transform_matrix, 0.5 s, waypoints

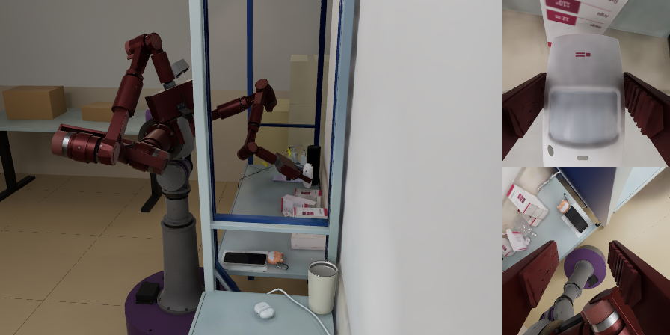R 186 -471 472, 29 2 -96, -65 -73 -21, 43. L 575 125 118, 82 21 -52, -24 97 1, 61. Camera 516 -1775 854, -10 93 -34, 99 10 0
right matrix: 0.707 -0.645 0.288 0.186 -0.679 -0.734 0.024 -0.471 0.196 -0.213 -0.957 0.472; gripper: 0.043
left matrix: -0.511 -0.242 0.825 0.575 -0.115 0.970 0.214 0.125 -0.852 0.015 -0.523 0.118; gripper: 0.061

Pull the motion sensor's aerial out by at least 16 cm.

right matrix: 0.708 -0.645 0.287 0.185 -0.679 -0.734 0.024 -0.471 0.195 -0.212 -0.958 0.472; gripper: 0.042
left matrix: -0.460 -0.225 0.859 0.577 -0.122 0.974 0.190 0.123 -0.880 -0.017 -0.475 0.117; gripper: 0.049
